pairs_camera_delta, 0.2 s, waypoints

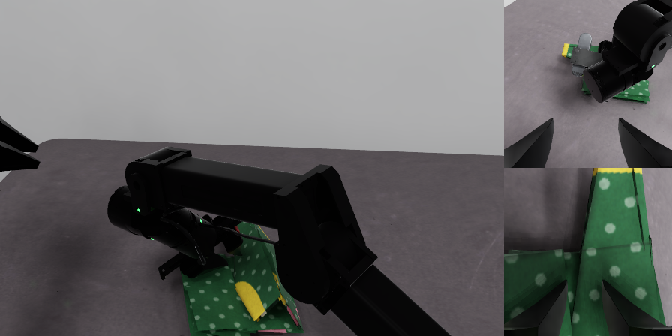R -34 142 849, 48 40 78, 79 -58 -19, 28. L -294 -17 696, 78 35 52, 37 41 -83, 51. Camera 564, 0 -89 -46

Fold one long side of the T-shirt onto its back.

R: position x=+0 y=+0 z=+3 rotation rx=+0.1 ry=-0.2 rz=+0.0 grip=-28 | L: position x=+0 y=+0 z=+0 rotation rx=+0.1 ry=+0.0 rz=-0.1 grip=-1
